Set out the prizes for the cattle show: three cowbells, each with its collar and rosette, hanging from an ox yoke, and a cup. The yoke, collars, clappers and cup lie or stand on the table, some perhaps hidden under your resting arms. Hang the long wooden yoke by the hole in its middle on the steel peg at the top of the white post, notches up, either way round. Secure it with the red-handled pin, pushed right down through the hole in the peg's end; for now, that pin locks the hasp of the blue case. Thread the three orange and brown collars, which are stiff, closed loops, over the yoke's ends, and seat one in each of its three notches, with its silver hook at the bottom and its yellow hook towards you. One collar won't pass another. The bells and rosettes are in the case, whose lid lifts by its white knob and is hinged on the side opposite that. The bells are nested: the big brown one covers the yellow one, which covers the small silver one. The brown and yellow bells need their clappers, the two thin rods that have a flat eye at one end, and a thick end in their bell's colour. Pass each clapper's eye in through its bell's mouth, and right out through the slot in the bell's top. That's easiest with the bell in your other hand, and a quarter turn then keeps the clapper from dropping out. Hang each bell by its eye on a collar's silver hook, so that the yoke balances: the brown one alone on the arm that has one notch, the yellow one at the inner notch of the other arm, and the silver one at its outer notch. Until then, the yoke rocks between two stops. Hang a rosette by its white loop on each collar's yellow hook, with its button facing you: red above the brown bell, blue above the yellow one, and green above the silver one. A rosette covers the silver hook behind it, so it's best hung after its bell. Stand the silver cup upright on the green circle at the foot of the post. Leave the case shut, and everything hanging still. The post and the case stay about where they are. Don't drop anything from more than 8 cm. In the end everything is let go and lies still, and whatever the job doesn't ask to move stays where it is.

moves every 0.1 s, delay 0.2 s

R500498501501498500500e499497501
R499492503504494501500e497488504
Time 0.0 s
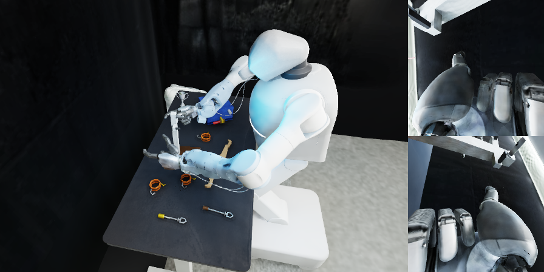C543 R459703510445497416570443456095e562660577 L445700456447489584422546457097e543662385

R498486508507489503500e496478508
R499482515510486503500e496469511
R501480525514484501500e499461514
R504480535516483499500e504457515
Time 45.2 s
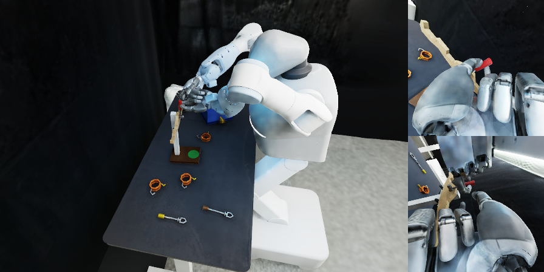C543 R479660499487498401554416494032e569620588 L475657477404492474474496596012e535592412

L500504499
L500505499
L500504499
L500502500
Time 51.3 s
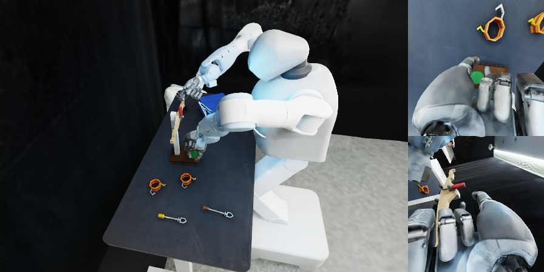C543 R479660499487498401554416494032e569620588 L488725454490593464415510552026e528615401

L483507492521473494500e502507489
L478504489520473496500e503507489
L473501486520473499500e503506489
L471499482518474502500e503506490
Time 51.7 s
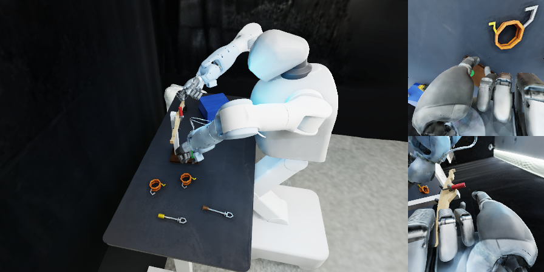C543 R479660499487498401554416494032e569620588 L480729451508600497402509516026e529618397

L469498478515475503500e503506491
L469496475514477504500e503506492
L471495473512478505500e503504492
L473495471509480506500e502504493
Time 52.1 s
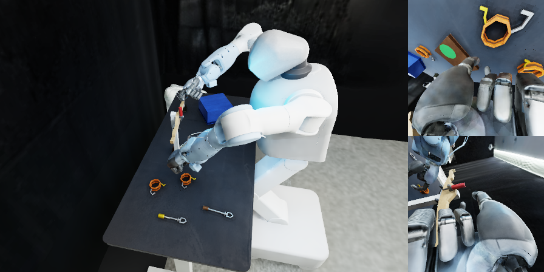C543 R479660499487498401554416494032e569620588 L467727442500597524402505480026e530620393

L477495472508483506500e502504494
L482496474506485505500e502503495
L485497478504488504500e502503496
L490498484503492503500e501502497
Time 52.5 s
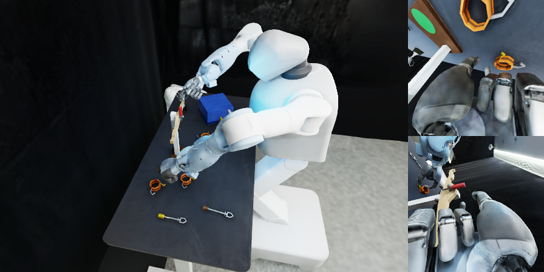C543 R479660499487498401554416494032e569620588 L456725431484593534411501455026e531622390

L495499491502495501500e501501498
L498500496e500500499
hold
hold
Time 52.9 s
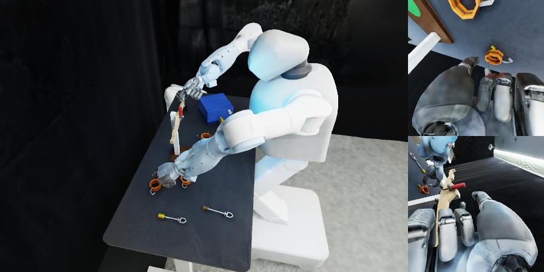C543 R479660499487498401554416494032e569620588 L453724426478591535415500447026e531623389

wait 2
L496504498502498501500e498504503
L484511492505493503500e494514509
L477516487507489505500e492522514
L482513490505492505500e494518511
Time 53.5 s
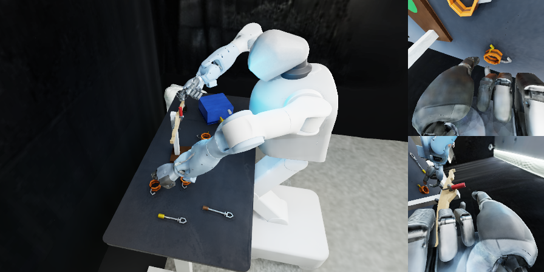C543 R479660499487498401554416494032e569620588 L450726424475589537418501443026e531625391

L493506496502497502500e498508505
hold
hold
hold
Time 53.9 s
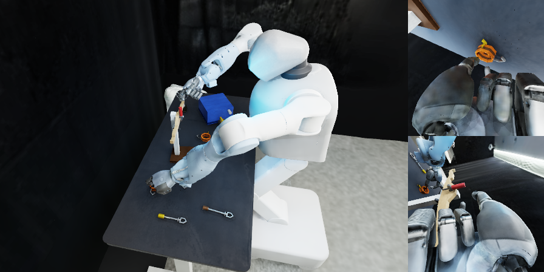C543 R479660499487498401554416494032e569620588 L445730422468586540422500437026e529630394

hold
L500500500500500500540
L500500500500500500540
L500500500500500500519
L500500500500500500505
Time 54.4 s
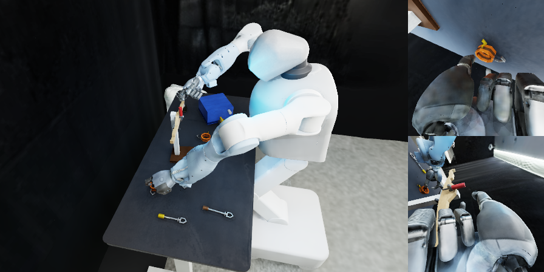C543 R479660499487498401554416494032e569620588 L445730422468586540422500437063e529630394

hold
hold
hold
hold
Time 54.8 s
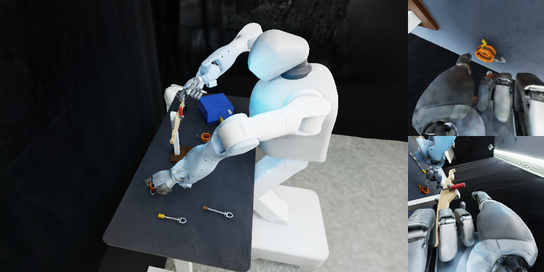C543 R479660499487498401554416494032e569620588 L445730422468586540422500437066e529631394

L499505501
L498511503
L499514503
L499514503
L499513503500499500500
L499508502
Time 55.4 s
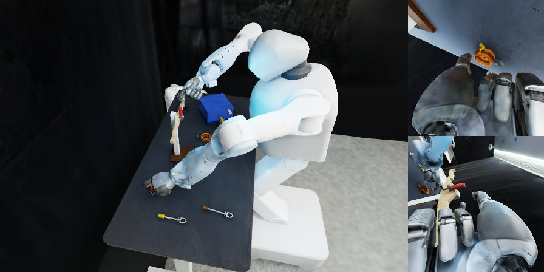C543 R479660499487498401554416494032e569620588 L444734423468586539422500437066e528634396

L499505501
L499506501
L500508502
L500507502
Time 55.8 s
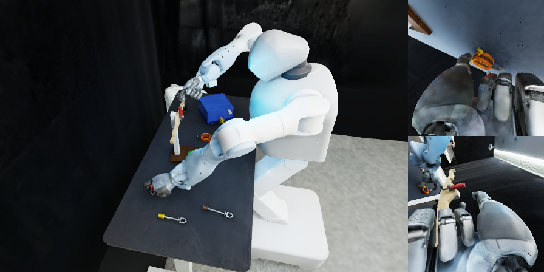C543 R479660499487498401554416494032e569620588 L444737423468586539423500436066e528638397

L500504501500500500460
L500502500500500500460
L500501500500500500460
L500500500500500500460
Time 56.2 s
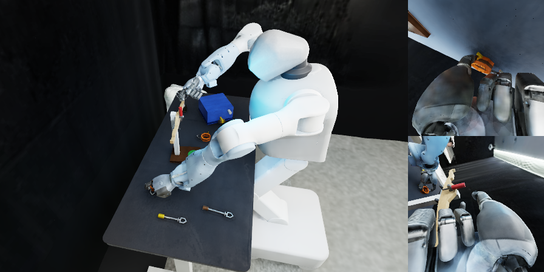C543 R479660499487498401554416494032e569620588 L443739424468586539423500436049e528640398

L501500500500500500460
L501495500
L500489500
L499488500
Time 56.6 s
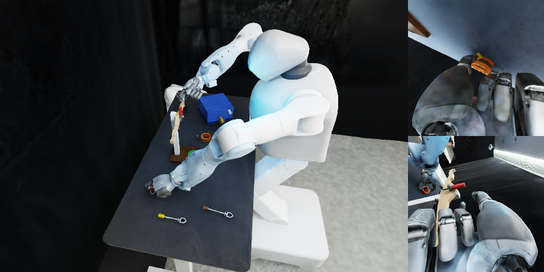C543 R479660499487498401554416494032e569620588 L444739424468586539423500436049e528639398

L499488499
L499486499
L499488499
L499494499
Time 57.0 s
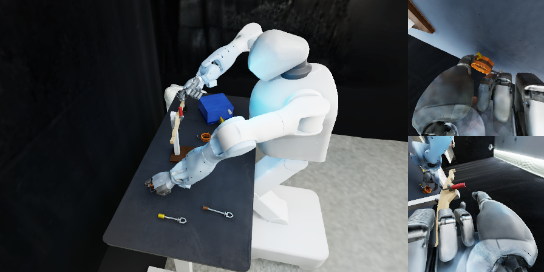C543 R479660499487498401554416494032e569620588 L444733424468586539423500436049e528635397

hold
hold
hold
L502500500502499499490e501500497
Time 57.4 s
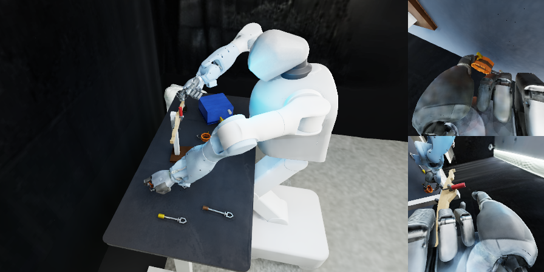C543 R479660499487498401554416494032e569620588 L444732424468586539423500436049e529633395

L507499502509498495490e505500488
L511495504519496491490e510500477
L512486506527495490490e515500469
L511472509534494492490e520500463
L506453508539495495490e525500461
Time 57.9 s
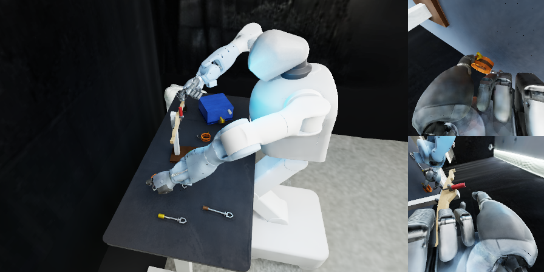C543 R479660499487498401554416494032e569620588 L448729427475576560427526436049e533633387

L500435502541496499490e529499461
L497421494540496504490e531499464
L497416486537497507490e532499468
L498421479531497509490e529499474
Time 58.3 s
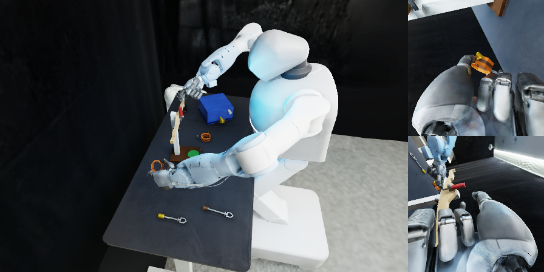C543 R479660499487498401554416494032e569620588 L449702429473529592431561460049e543632372

L501436479523498509490e523498481
L502461486513499505490e514499489
L501485494505499502490e506499496
L500498499
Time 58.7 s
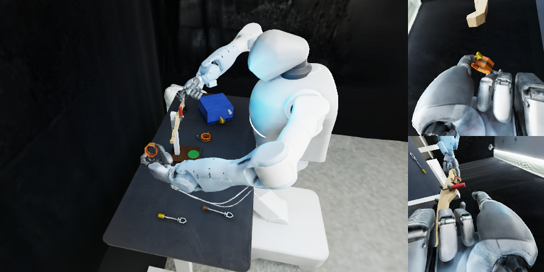C543 R479660499487498401554416494032e569620588 L449674422469492595425564481049e553632363

hold
hold
hold
L512503502504501498490e507502495
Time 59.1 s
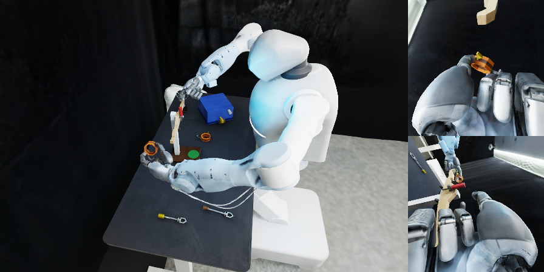C543 R479660499487498401554416494032e569620588 L449674421469491595425564481049e556632361

L540508508514502495490e522507486
L558507510520501493490e534509481
L547502506516500495490e530505485
L519500500507500498490e512502494
L503500499
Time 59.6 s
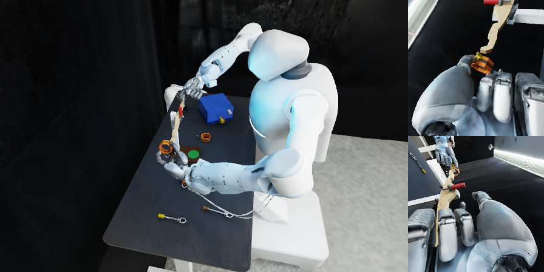C543 R479660499487498401554416494032e569620588 L468676425470472591430571498049e563634357

hold
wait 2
L501502499500500501490
L501503498500501503490
L501502505
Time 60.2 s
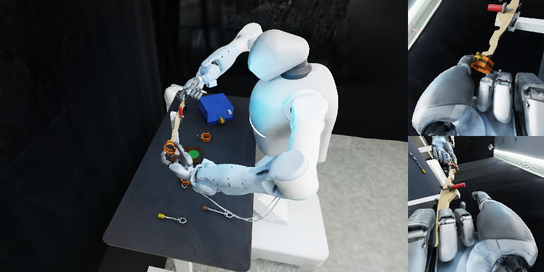C543 R479660499487498401554416494032e569620588 L468676425470471591430571500049e565635356

L501501512
L501501514
L500501510
L501501510
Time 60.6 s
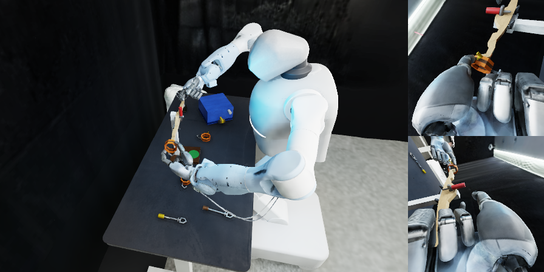C543 R479660499487498401554416494032e569620588 L469677428471470591429570500049e563635357

L501501512
L501501514
L501500510
L501500510
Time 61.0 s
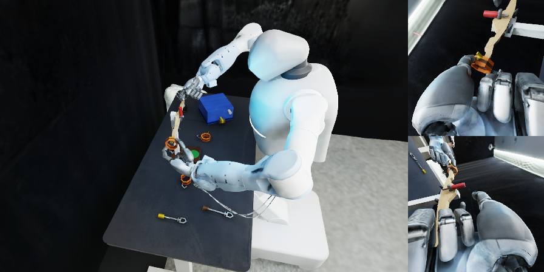C543 R479660499487498401554416494032e569620588 L469677433471470591429570500049e561636358

L500501512
L501501514
L501501510e500507501
L500501509e500507501
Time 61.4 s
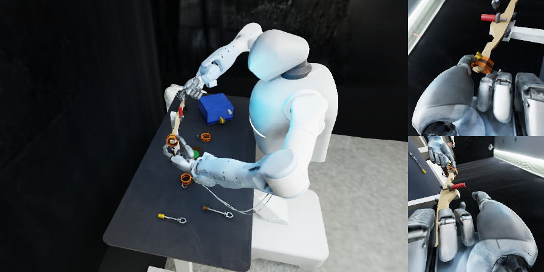C543 R479660499487498401554416494032e569620588 L470677438471470591429570500049e559637359

L501503511
L501500514
L501500510
L501501510
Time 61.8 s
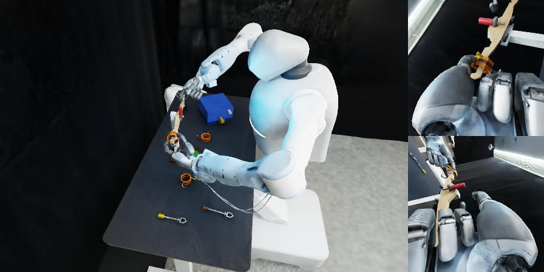C543 R479660499487498401554416494032e569620588 L470677443471470591429570500049e558639360

L501501513
L501501514
L501501509
L501501510
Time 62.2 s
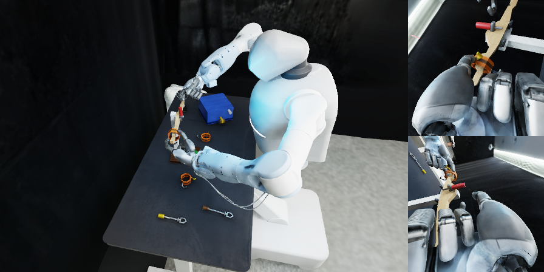C543 R479660499487498401554416494032e569620588 L470678448471470591429570500049e556640361

L500500513e498509503
L501500514e498510503
L502503509
L501501509
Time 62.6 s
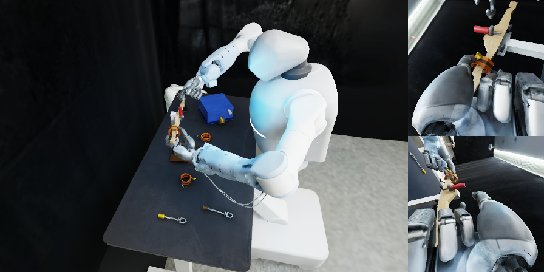C543 R479660499487498401554416494032e569620588 L471678453471470591429570500049e554642363

L501501510
L501501510
L500500509
L500500508
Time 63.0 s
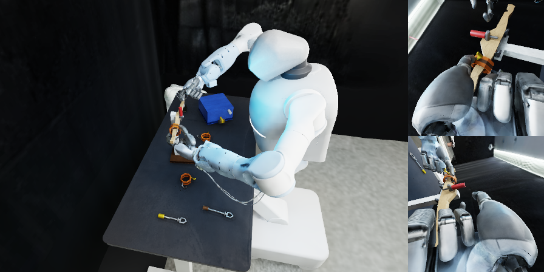C543 R479660499487498401554416494032e569620588 L471678457471470591429570500049e553644364

L501503504e501508501
L500506501e503509500
L500508499
L501504500
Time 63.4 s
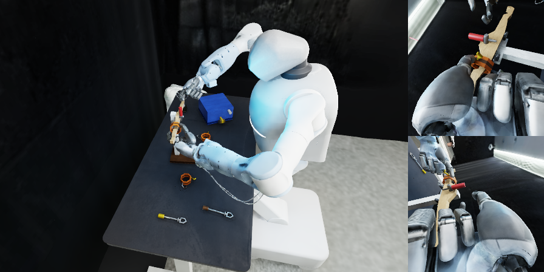C543 R479660499487498401554416494032e569620588 L471680458471470591429570500049e552645365

L501504500
L500505500
L500504500
L500504500
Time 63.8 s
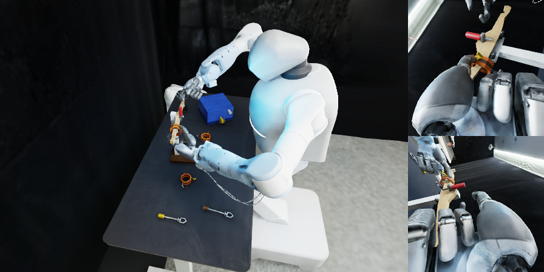C543 R479660499487498401554416494032e569620588 L471682458471470591429570500049e553647366

L500504500e504508500
L501502500e505508499
L501504500502500499490
L500503502504500499490
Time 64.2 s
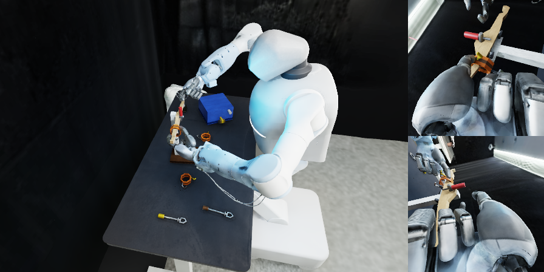C543 R479660499487498401554416494032e569620588 L471683458471470591429570501049e553649366

L501503503505500500490
L501503502505500500490
L500504502505500499490
L500503502505500500490
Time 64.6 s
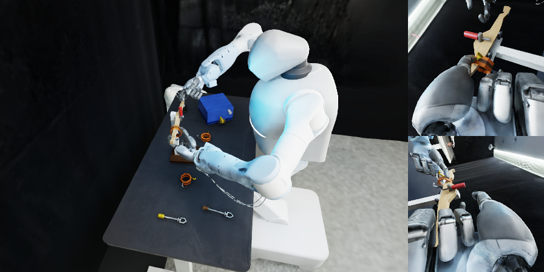C543 R479660499487498401554416494032e569620588 L471684459471464589429570505049e553652367

L501503502505500500490e504514503
L500503502504500499490e506515502
L501504501502500499520
L501501500500500500520
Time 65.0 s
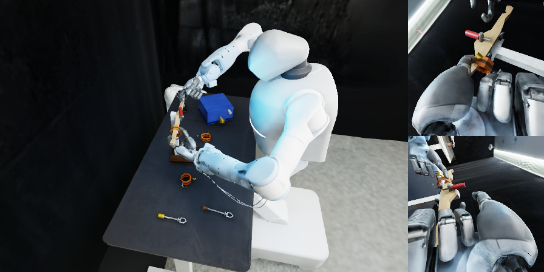C543 R479660499487498401554416494032e569620588 L471685460470458586430571510049e553655368

L500500500500500500516
hold
hold
hold
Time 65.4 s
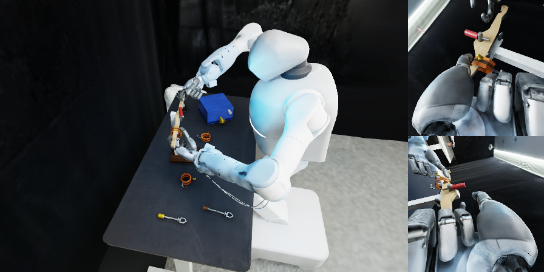C543 R479660499487498401554416494032e569620588 L471685460470458586430571510062e554656368

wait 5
L501501500499501501500e499499500
L501502500496502501500e498495499
L502502499493503502500e496489498
L503504497490504504500e495483497
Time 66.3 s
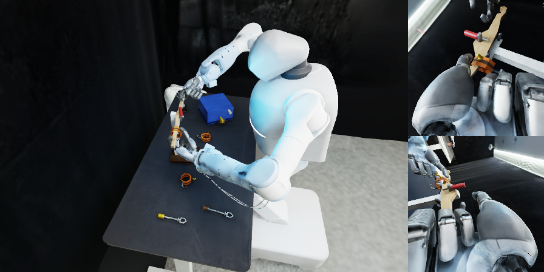C543 R479660499487498401554416494032e569620588 L471686460472460587430571510062e553655368

L502505493487505504500e494479496
L501506488485505504500e496474494
L501507481483505505500e498472493
L500508474482504505500e501470492
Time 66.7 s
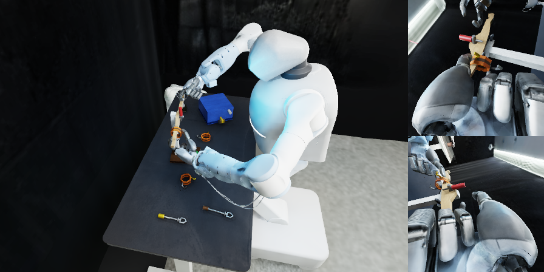C543 R479660499487498401554416494032e569620588 L473689457480475595427568502062e552647366

L499508467481503504500e503469492
L498507461481502503500e506470492
L498506457482500503500e509472491
L499505454483499503500e511475492
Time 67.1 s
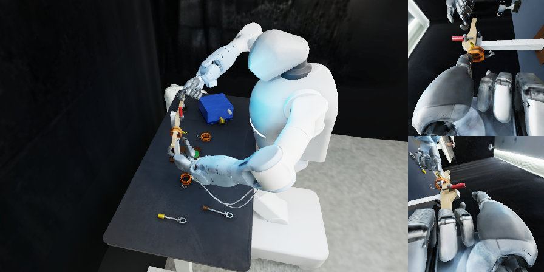C543 R479660499487498401554416494032e569620588 L473693444486502599423562487062e553634363

L500505453485498502500e513478492
L501504455487498501500e514481493
L502503458488498501500e514484493
L503502463491497501500e513488494
